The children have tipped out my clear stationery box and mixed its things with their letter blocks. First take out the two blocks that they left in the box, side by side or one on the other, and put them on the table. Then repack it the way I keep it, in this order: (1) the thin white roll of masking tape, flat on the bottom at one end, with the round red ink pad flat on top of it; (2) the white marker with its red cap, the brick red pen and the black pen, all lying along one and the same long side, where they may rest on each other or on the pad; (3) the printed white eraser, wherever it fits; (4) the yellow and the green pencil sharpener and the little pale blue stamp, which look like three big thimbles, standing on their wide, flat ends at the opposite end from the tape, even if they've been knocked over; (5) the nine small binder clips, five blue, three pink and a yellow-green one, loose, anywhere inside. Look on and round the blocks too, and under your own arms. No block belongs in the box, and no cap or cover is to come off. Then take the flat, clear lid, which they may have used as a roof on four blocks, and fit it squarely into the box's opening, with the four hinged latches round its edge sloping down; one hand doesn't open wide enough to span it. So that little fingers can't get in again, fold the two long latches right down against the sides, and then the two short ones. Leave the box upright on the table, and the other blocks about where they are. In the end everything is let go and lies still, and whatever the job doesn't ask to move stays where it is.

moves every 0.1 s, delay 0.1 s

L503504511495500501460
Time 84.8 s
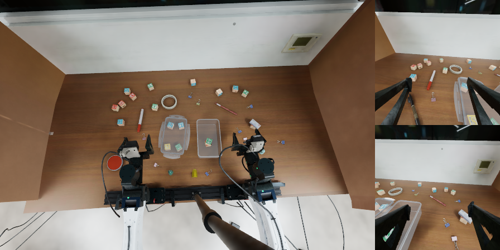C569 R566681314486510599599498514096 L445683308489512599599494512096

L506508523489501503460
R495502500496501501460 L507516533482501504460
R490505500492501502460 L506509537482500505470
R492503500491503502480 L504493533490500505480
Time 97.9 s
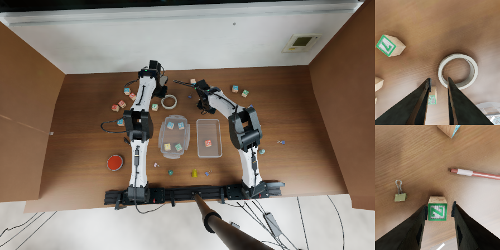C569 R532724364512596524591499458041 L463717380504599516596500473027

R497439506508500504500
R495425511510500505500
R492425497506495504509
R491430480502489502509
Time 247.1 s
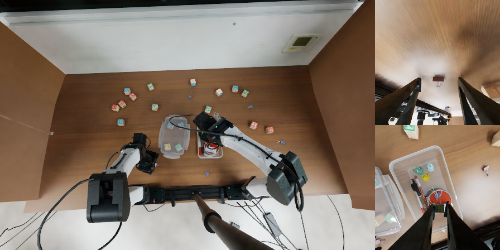C569 R534700312511596524594497467017 L460727283527596490532501595063

R509509466502503502490
R505503479503504503490
R501507492504504504490
R499512499504503504490
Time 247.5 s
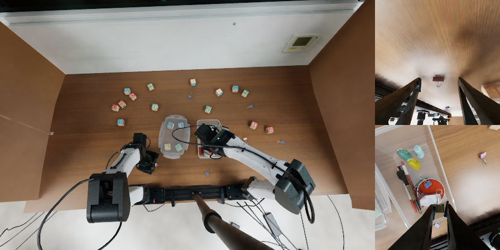C569 R536704303512596524594497466017 L460727283527596490532501595063

R501516498502502502490
R501513499
R500512500
R501511499
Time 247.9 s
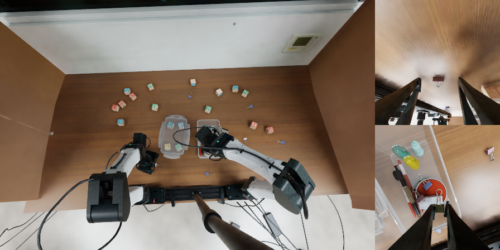C569 R537709302511596525594498465017 L460727283527596490532501595063

R501510499
R500509499
R500509500
R501509500
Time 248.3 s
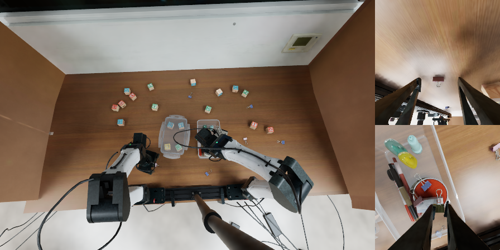C569 R537713302511596525594498465017 L460727283527596490532501595063

R501506500
R501503500
hold
hold
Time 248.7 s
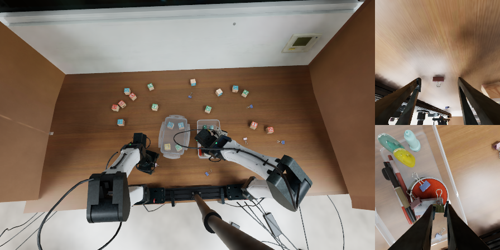C569 R537714302511596524594498465017 L460727283527596490532501595063

hold
hold
R499498501
R499498501
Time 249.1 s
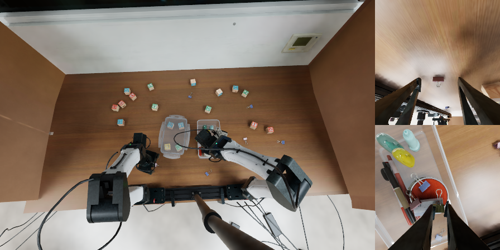C569 R537715302511596525593498464017 L460727283527596490532501595063

R499498501
R499498501
R499498500
hold
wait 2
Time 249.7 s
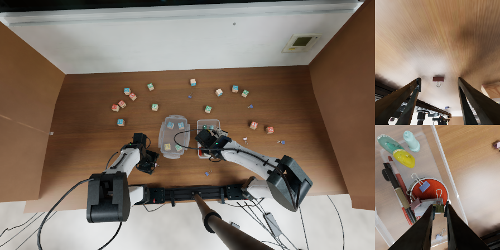C569 R537714302511596525593499464017 L460727283527596490532501595063

hold
hold
R500500500500500500514 L500500500500500500460
R500500500500500500510 L500500500500500500460
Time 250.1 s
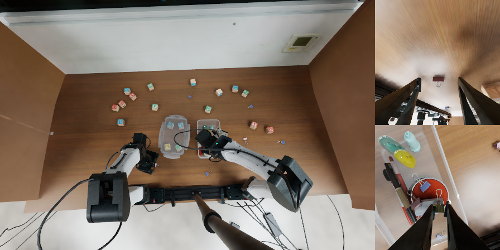C569 R537714302511596525593499464020 L460727283527596490532501595043

R500500500500500500507 L500485503501500500467
L500470506502500500486
L499468511503500500492
R500498500501500501500 L499463517506500501493
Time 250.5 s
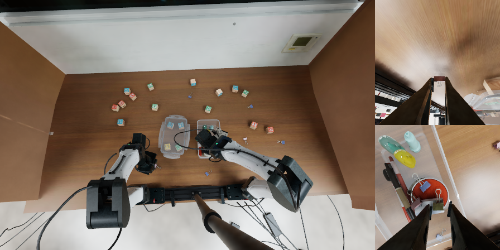C569 R537714302511596525593499464028 L460721283527596490532501595018

R500495500 L500459510503500500493
R501494500501500502500 L500454509503500500490
R501496499 L500467512505500500490
R501494499501500501500 L502467510504501500490
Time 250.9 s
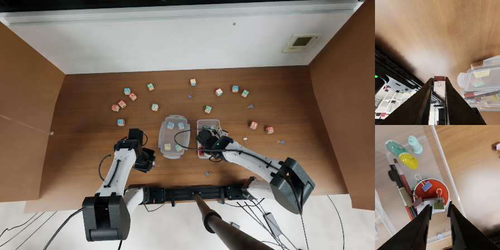C569 R536712303508596528593502464028 L460709284527596491532500595018

R502492498501500501500 L503462505
R502490498502500502500 L505454508503501501490
R501485499504500504500 L517460513505506501490
R501482499505500505500 L530470515504510501490
